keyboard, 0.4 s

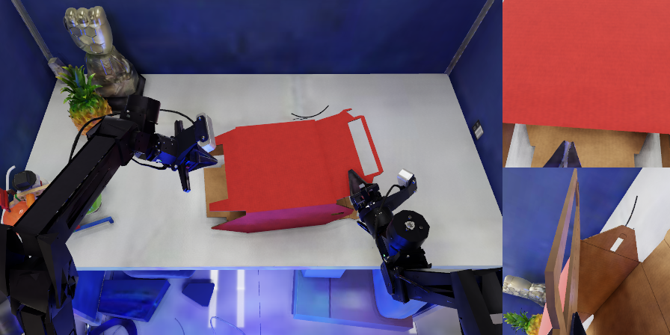R 219 703 409, -31 8 95, 42 91 5, 3. L -84 694 441, 77 62 16, 18 3 -98, 0. Camera 846, 0 85 52, 100 0 0

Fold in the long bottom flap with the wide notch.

R> x3 L> d8 f10 w1 e1 l1
